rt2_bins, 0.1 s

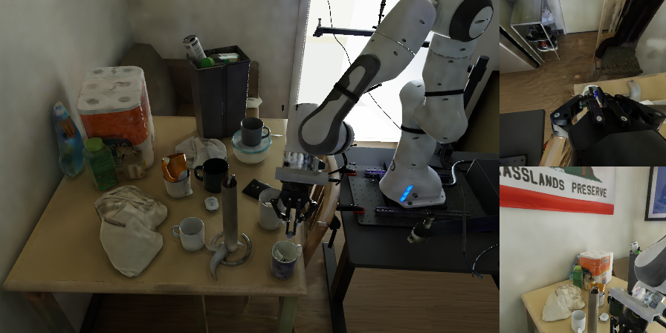R 418 315 183, 6 60 -80, 99 -11 -1, 16. Camera 529 982 1000, 1 -75 -66, -100 -3 2

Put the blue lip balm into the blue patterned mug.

0 128 129 127 129 128 129 255
